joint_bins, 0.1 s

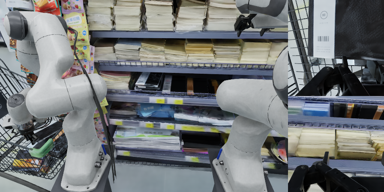R joints -5 -63 -7 -160 -4 128 -10, 352 -367 420, 51 -2 -86, 0 100 -2, 88. L joints 30 47 23 -127 -128 165 15, 191 731 -111, 15 25 -96, -40 -87 -29, 38. Camera -527 -11 732, 81 10 -58, 9 -100 -5

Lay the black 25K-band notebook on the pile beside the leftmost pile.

128 128 128 128 128 128 128 255 137 125 125 127 138 126 112 169
